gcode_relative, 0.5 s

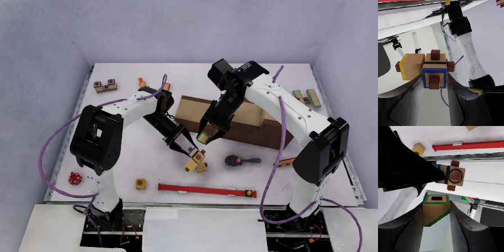R 219 0 208, -21 45 -87, -49 -82 -31, 31. L 200 40 148, -48 -72 -51, 66 -68 34, 31. Camera -110 32 836, 51 2 -86, 1 -100 -2

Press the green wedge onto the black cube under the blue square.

T1 G91 G1 X-34.1 Y5.5 Z-4.9 A0.2 B5.6 C-3.1 S0.0
T2 G91 G1 X0.4 Y0.1 Z-0.4 A0.0 B0.0 C0.0 S0.0
